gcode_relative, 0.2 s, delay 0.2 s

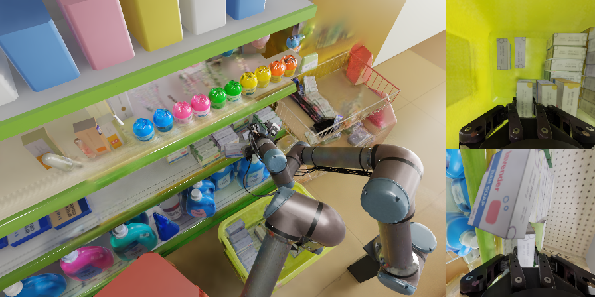R 721 -88 590, 83 -30 -48, 51 3 86, 38. L 408 -79 138, 11 -4 -99, 1 100 -4, 35. Camera 111 465 1584, 49 -32 -81, -54 -84 0

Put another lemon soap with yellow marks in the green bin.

T1 G91 G1 X-18.8 Y-0.1 Z17.3 A0.0 B0.0 C0.0 S0.2
T2 G91 G1 X1.1 Y4.2 Z51.7 A-8.2 B-0.5 C0.6 S46.3
